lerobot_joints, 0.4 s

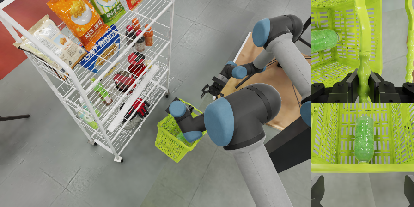R joints -222 -3 82 -124 -44 -144, 538 -319 352, 11 86 -49, 99 -14 -1, 85. L joints -211 -25 95 -169 -113 -23, 580 -57 511, -8 -41 -91, -16 -89 42, 8. Camera 437 509 1620, 27 -43 -86, -85 -53 0
{"right_j1.pos": -222.4, "right_j2.pos": -3.1, "right_j3.pos": 82.4, "right_j4.pos": -124.5, "right_j5.pos": -44.4, "right_j6.pos": -144.0, "right_grip.pos": 100, "left_j1.pos": -211.4, "left_j2.pos": -25.0, "left_j3.pos": 94.7, "left_j4.pos": -169.0, "left_j5.pos": -113.3, "left_j6.pos": -22.7, "left_grip.pos": 9}

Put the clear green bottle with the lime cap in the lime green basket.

{"right_j1.pos": -222.6, "right_j2.pos": -3.5, "right_j3.pos": 82.3, "right_j4.pos": -124.2, "right_j5.pos": -44.6, "right_j6.pos": -144.2, "right_grip.pos": 100, "left_j1.pos": -211.4, "left_j2.pos": -25.0, "left_j3.pos": 94.7, "left_j4.pos": -169.0, "left_j5.pos": -113.3, "left_j6.pos": -22.7, "left_grip.pos": 0}
